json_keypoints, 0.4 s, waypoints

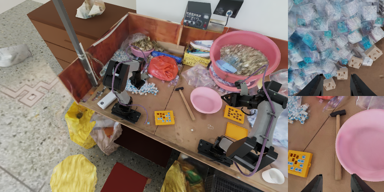R 211 -216 268, 36 66 -67, 61 -70 -37, 26. L 205 314 56, 4 0 -100, -38 -93 -1, 25. Camera -353 0 928, 49 23 -84, 43 -90 0
{"right": {"points": [167.8, -294.9, 348.2, 196.7, -199.9, 277.0, 224.9, -232.6, 259.9]}, "left": {"points": [200.9, 314.1, 176.3, 196.7, 293.0, 56.2, 213.5, 334.5, 56.7]}}

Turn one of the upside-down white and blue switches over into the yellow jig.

{"right": {"points": [164.1, -290.8, 347.4, 190.3, -192.4, 280.0, 219.1, -222.3, 262.6]}, "left": {"points": [197.4, 312.5, 172.1, 187.7, 292.2, 52.2, 205.3, 332.8, 52.0]}}
